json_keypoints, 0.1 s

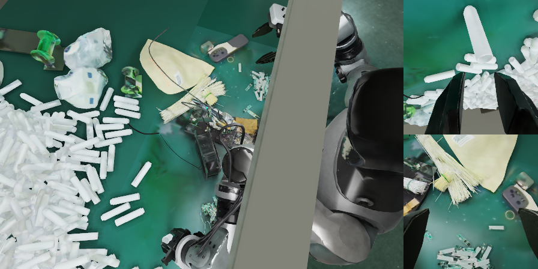R 239 -277 177, 72 31 -62, 38 -92 -2, 82. L 278 260 106, 57 5 -82, 26 93 24, 28. Camera 224 182 705, 12 -30 -95, -93 -37 0
{"right": {"points": [153.2, -314.7, 251.4, 219.6, -230.1, 177.8, 258.6, -324.1, 175.3]}, "left": {"points": [209.5, 254.0, 204.8, 284.0, 282.3, 112.0, 271.3, 237.6, 100.5]}}

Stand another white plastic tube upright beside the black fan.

{"right": {"points": [153.2, -314.7, 251.5, 219.6, -230.1, 177.9, 258.6, -324.1, 175.4]}, "left": {"points": [240.7, 239.4, 217.9, 316.6, 271.0, 127.3, 289.1, 237.8, 105.5]}}
